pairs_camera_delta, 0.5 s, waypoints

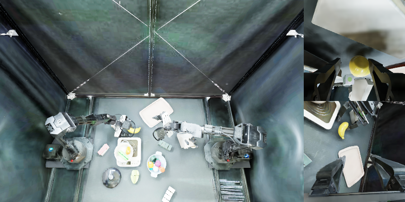R 22 133 1096, -71 -1 71, -29 -91 -30, 60. L -148 209 1226, 63 48 61, 27 -87 41, 47. Camera 1220, 3 -43 -90

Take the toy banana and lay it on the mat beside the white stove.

R: position x=-1 y=+0 z=-1 rotation rx=-0.5 ry=-0.3 rz=+0.6 grip=+1 | L: position x=-25 y=-43 z=-67 rotation rx=+0.5 ry=+0.9 rz=-0.5 grip=+1
